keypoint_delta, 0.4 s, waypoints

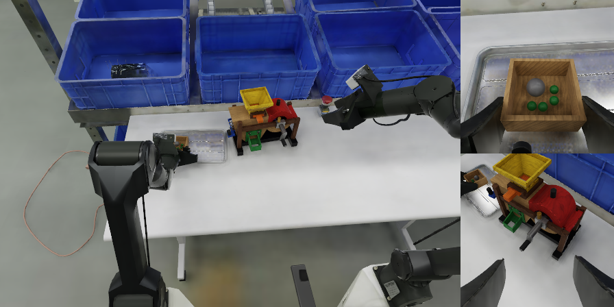R 264 482 526, -59 64 50, 65 0 76, 59. L -180 711 591, 5 50 87, 100 0 -5, 61. Camera 733, 0 78 63, 100 0 0

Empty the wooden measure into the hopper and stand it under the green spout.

R500500500497500496503500503 L502480494488510494510508494
